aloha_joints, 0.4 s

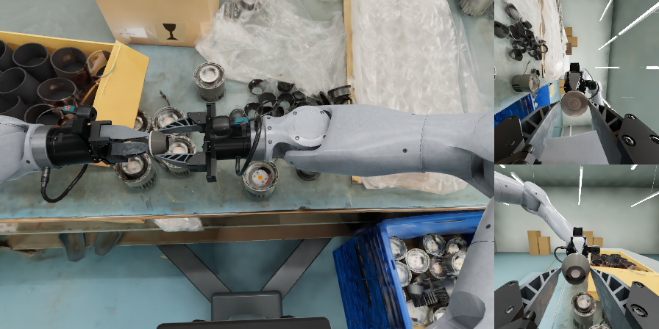R joints -2 -55 -32 -100 82 -32 23, 353 136 234, 0 100 0, 100 0 0, 43. L joints 160 28 -115 -87 -124 43 -78, 352 163 235, 1 -100 0, 0 0 100, 44. Camera 101 -1 777, 36 -1 -93, -4 -100 0
[2.798, 0.485, -2.011, -1.522, -2.156, 0.742, -1.361, 0.53, -0.039, -0.962, -0.553, -1.743, 1.433, -0.559, 0.395, 0.53]

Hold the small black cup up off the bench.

[2.800, 0.489, -2.011, -1.523, -2.156, 0.741, -1.360, 0.00, -0.039, -0.962, -0.553, -1.742, 1.433, -0.559, 0.394, 0.73]
